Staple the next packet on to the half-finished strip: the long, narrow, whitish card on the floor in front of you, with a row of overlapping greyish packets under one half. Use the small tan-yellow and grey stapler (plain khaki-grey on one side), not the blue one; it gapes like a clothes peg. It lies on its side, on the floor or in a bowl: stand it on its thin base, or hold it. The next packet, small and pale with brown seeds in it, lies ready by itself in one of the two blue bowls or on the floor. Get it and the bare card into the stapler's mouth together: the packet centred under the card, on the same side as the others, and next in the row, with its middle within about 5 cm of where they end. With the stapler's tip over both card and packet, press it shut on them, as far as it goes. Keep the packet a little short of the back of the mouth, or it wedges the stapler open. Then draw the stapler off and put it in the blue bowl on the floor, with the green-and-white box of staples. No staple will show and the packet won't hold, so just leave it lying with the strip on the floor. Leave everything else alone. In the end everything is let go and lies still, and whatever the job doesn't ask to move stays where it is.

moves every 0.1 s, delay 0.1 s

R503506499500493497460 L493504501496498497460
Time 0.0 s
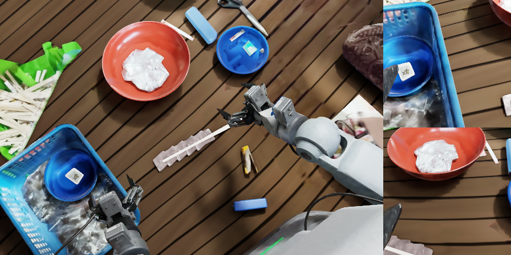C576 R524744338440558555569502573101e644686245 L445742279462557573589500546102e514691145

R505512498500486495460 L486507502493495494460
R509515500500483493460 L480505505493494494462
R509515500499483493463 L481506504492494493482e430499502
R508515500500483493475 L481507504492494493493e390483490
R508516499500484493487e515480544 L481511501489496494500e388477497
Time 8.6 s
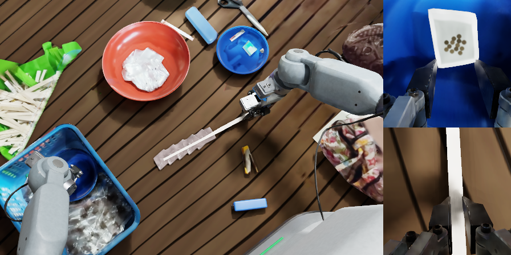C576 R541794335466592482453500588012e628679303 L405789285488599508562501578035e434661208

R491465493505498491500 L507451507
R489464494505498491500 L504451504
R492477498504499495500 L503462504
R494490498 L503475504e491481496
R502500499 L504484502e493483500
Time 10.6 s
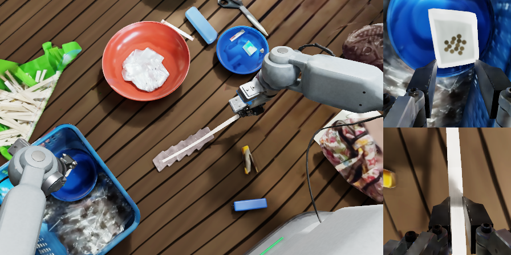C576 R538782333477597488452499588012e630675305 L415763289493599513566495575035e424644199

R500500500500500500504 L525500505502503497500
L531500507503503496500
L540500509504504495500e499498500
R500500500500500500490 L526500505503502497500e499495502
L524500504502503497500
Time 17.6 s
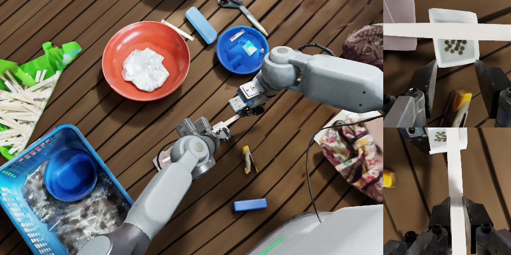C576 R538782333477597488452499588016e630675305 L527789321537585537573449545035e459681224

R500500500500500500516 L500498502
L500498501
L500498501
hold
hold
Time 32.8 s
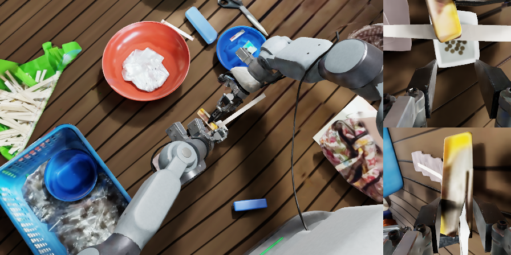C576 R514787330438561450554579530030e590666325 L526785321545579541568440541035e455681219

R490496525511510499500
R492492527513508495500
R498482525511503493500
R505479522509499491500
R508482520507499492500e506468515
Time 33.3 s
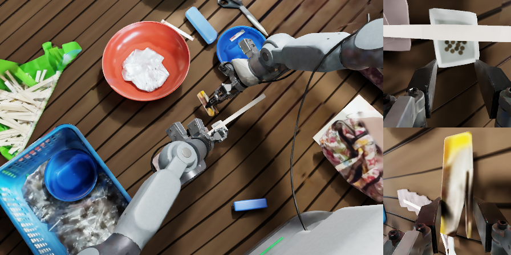C576 R514784345442576471565565539030e600656331 L526785321545579541568440541035e456681220

R510484522507499491500e502470513 L502509501497500505500
R516488524509498488500 L504517502494500510500
R513488523508500491500 L508514504495500509500
R512491522507500492500 L505513504495500509500
R517496525507499490500 L502517503494500510500
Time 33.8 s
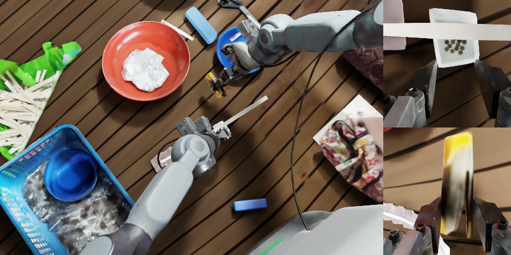C576 R521779356456588482575547547030e602644336 L527792322533588535575453546035e461683225

R519495531508499490500e492483506 L506516504495500510500
R520497533508499490500e490485506 L504513503497500507500
R521500532508499489500 L501512501498500504500
R520501532508500490500 L499513499498500503500
R512500522506500494500 L501508498
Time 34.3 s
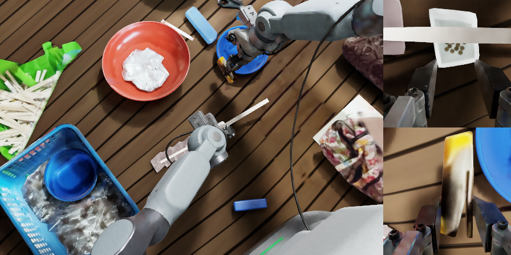C576 R531779371473596494581526552030e599639337 L528798323524593530580464548035e469684232

R513500522506499493500 L501504498499500501514e506505498
R517502527507499491500e485494502 L501501499499500501511e504504497
R520501534508500490500e482494502 L503500499500500500508
R514500524506500494500 L503499500
R511510519505500495500 L502500500
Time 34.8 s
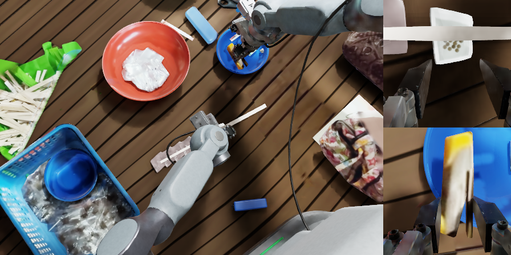C576 R539780383486599504583509555030e593639338 L528799323522593529581466548045e471685232

R513521520505499493500
R512520517504499494500
R509524512503500497500 L500492497
R506531509e477528489 L498484496
R504531503501500498500e476528487 L498482499
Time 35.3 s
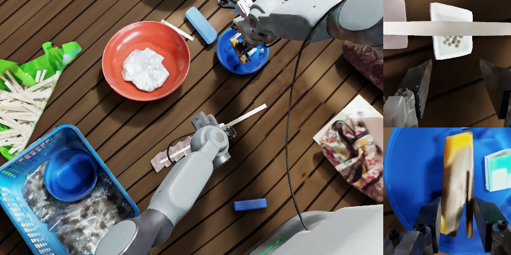C576 R542791388492599509583502555030e586646335 L528797321522593528581466548045e468684230

R505521505 L492475499501500498500
R504513507 L485469495502500497500
R503509504 L485475497502500498500e480496482
R502507502 L488474497502500497500e482497481
R501507502 L488470494503500496500
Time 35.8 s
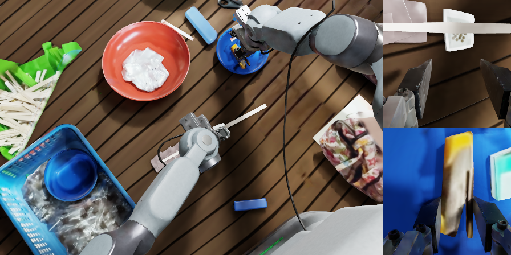C576 R543799389493599510583500555030e580655331 L523785319526592530579462548045e458682223

R501507501 L482474493502500497500
R502504501500500499518 L485472495502500497500
R502501502501500499518 L484468495503500497500
R501501500500500500513 L483472495503500497500
R501486497 L492483499
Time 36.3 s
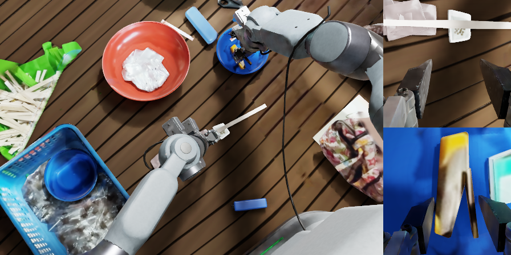C576 R543800390494599510583500555047e579655331 L514773314530590533577457547045e450678215

R503470498e515459521 L499492502
R499472498e509464517 L500497502
R497476494 L499498502
R501477492 L499498502
R501474498 L499498502
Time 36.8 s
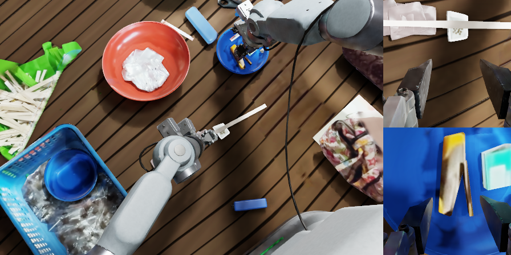C576 R545788389494599510584499555047e584643336 L514772314531589533576456547045e448677213

R499484498 L499498502
R499488497 L499499502
R501488498
R500486500 Le497495504
R500489499e498486503 Le497495504
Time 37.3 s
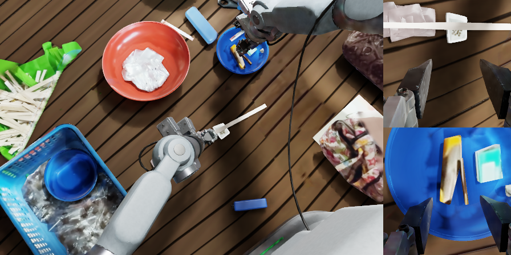C576 R545780388494599510584500555047e588635339 L514771315532589534576455547045e447677213

R500491498e496487502
R501492499 L500501498
R499492499 L500501499
R501492500 L500501499
R501493500
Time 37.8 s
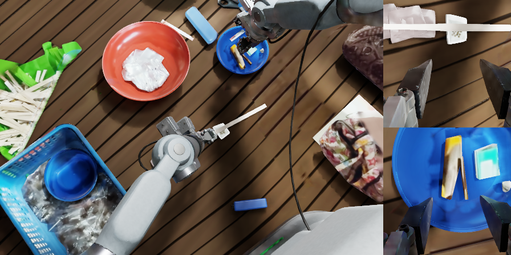C576 R545777388493599510583500555047e588630340 L514771314531589534577456547045e447676214

R501497499
R500499500e495496500
Re495497500
hold
R499499502
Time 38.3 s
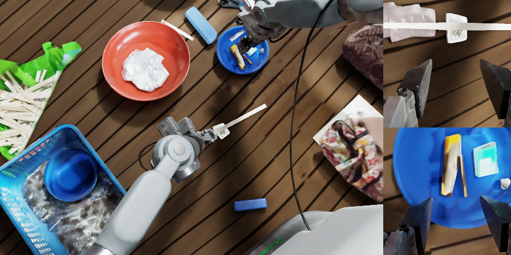C576 R545776387494599510583500555047e587628340 L514771314531589533576456547045e447676214

hold
hold
hold
hold
hold
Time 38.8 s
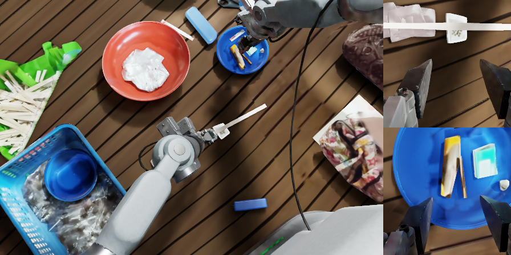C576 R545776388494599510583500555047e587628340 L514771314531589534576456547045e447676214

hold
hold
hold
hold
hold
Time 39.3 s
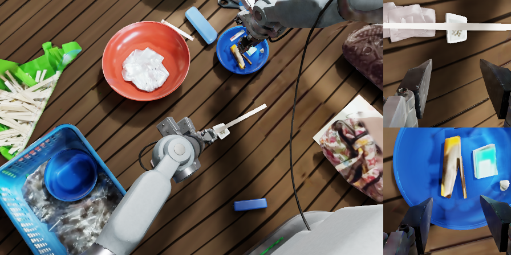C576 R545776388494599510583500555047e587628340 L514771314531589534576456547045e447676214

hold
hold
hold
hold
hold
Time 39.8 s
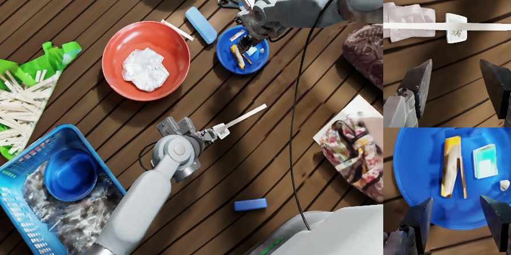C576 R545776388494599510583500555047e587628340 L514771314531589534576456547045e447676214

done
